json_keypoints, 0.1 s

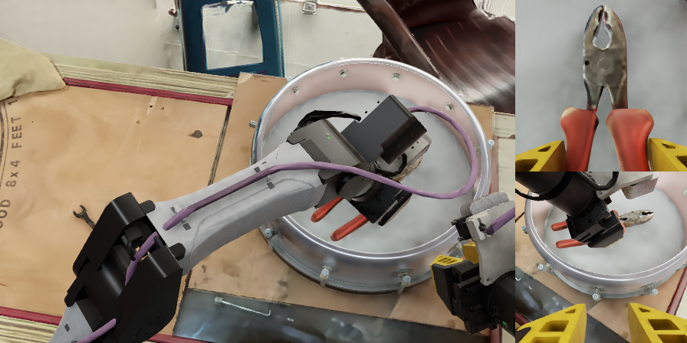R 242 -185 226, 65 38 -66, 50 -87 0, 28. L 394 -105 97, 38 -30 -88, -66 -75 -3, 53. Camera -34 -10 888, 48 8 -87, 12 -99 -3
{"right": {"points": [163.6, -229.8, 304.8, 230.0, -163.9, 225.9, 253.8, -205.5, 225.8]}, "left": {"points": [348.3, -68.4, 202.2, 369.8, -131.9, 96.2, 417.6, -77.4, 98.0]}}

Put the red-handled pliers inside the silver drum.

{"right": {"points": [163.6, -229.8, 304.8, 230.2, -164.2, 225.9, 253.7, -205.2, 225.8]}, "left": {"points": [353.4, -79.1, 184.4, 385.2, -150.5, 88.4, 426.4, -105.8, 88.1]}}
